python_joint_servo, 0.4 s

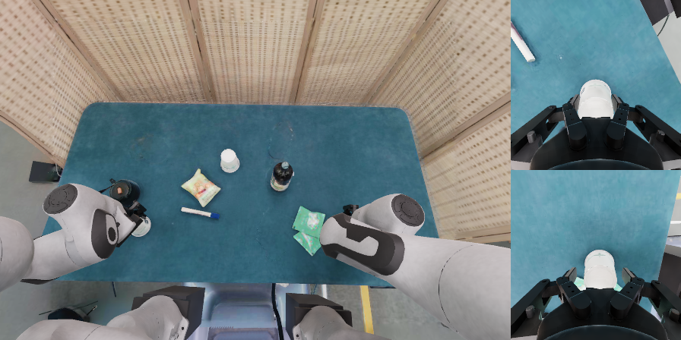R joints 2 -5 -16 -172 7 166 25, 293 -317 61, -1 5 -100, -100 0 1, 85. L joints -6 -2 31 -172 1 170 103, 278 372 50, -1 -2 -100, -83 56 -1, 60. Camera 173 -28 869, 37 1 -93, 6 -100 1
right.servo_j([0.036, -0.092, -0.272, -3.010, 0.120, 2.902, 0.435])
right.gripper.move(0.085)
left.servo_j([-0.105, -0.033, 0.545, -3.000, 0.014, 2.959, 1.799])
left.gripper.move(0.060)

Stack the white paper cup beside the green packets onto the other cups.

left.servo_j([-0.123, -0.022, 0.543, -2.998, -0.052, 2.966, 1.829])
